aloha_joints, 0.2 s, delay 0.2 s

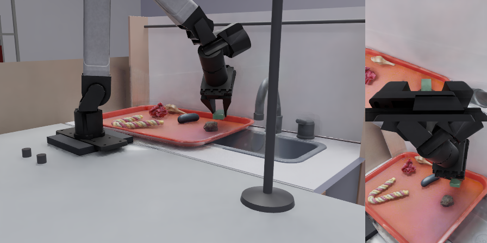R joints -33 93 50 -20 -36 -51, 322 -121 40, 63 29 -72, 45 -89 3, 25. Camera -447 -734 234, 70 68 -22, 70 -72 0
[-0.568, 1.632, 0.874, -0.341, -0.620, -0.887, 0.34]

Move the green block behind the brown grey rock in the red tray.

[-0.568, 1.660, 0.840, -0.325, -0.621, -0.886, 0.00]
